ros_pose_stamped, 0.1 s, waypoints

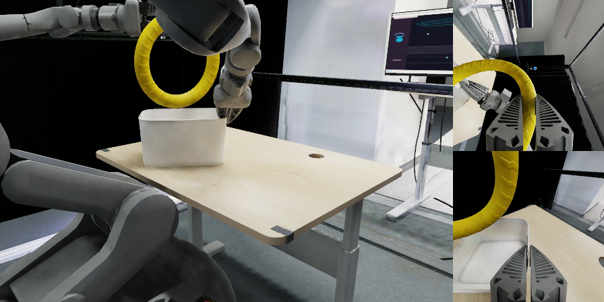R 593 11 130, 42 62 -66, 81 -59 -4, 6. L 499 105 421, 56 -83 -1, -2 -3 100, 34. Camera -164 -785 353, 66 69 -28, 72 -69 0
right_pose: {position: {x: 0.5929, y: 0.0106, z: 0.1300}, orientation: {x: -0.816, y: -0.406, z: -0.358, w: 0.201}}
right_gripper: {position: 0.0063}
left_pose: {position: {x: 0.4995, y: 0.1045, z: 0.4214}, orientation: {x: 0.684, y: 0.194, z: 0.217, w: 0.669}}
left_gripper: {position: 0.0337}

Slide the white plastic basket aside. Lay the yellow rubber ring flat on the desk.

right_pose: {position: {x: 0.5935, y: 0.0102, z: 0.1360}, orientation: {x: -0.817, y: -0.407, z: -0.355, w: 0.202}}
right_gripper: {position: 0.0000}
left_pose: {position: {x: 0.4929, y: 0.1160, z: 0.4428}, orientation: {x: 0.721, y: 0.145, z: 0.233, w: 0.636}}
left_gripper: {position: 0.0000}
